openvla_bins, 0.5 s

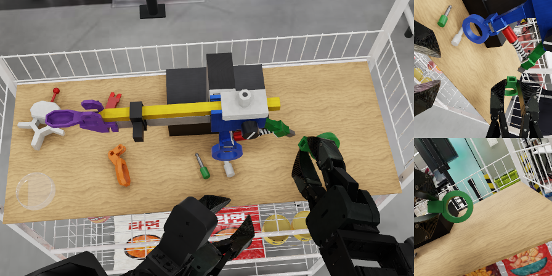R 156 15 743, -19 -67 71, -40 72 57, 18. L 45 116 758, 53 -32 78, 76 58 -28, 35. Camera 774, 0 -43 -90

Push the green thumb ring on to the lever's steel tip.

120 121 124 170 106 184 12 128 128 128 128 128 128 98
